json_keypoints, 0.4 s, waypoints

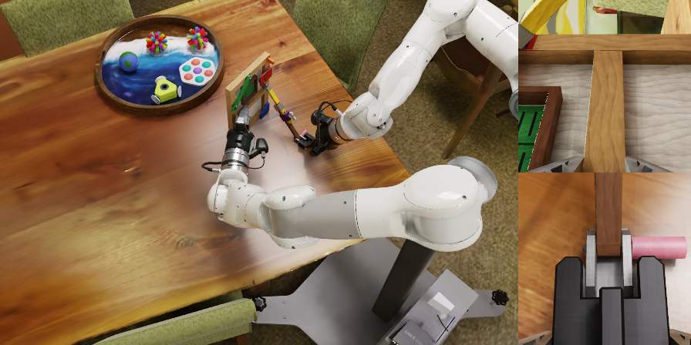R 423 15 24, 49 4 -87, 10 -100 1, 46. L 607 111 110, 59 -80 4, 5 -1 -100, 18. Camera -33 693 1204, 36 -36 -86, -71 -70 0
{"right": {"points": [363.4, 9.7, 128.7, 419.2, 47.8, 24.2, 425.8, -17.9, 24.6]}, "left": {"points": [536.1, 207.6, 105.3, 608.1, 110.9, 91.0, 606.4, 111.3, 128.6]}}

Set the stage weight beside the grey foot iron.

{"right": {"points": [363.3, 9.9, 125.0, 421.4, 26.0, 20.7, 423.6, 4.6, 20.8]}, "left": {"points": [536.0, 207.6, 105.4, 607.7, 111.0, 99.8, 606.8, 111.2, 119.8]}}
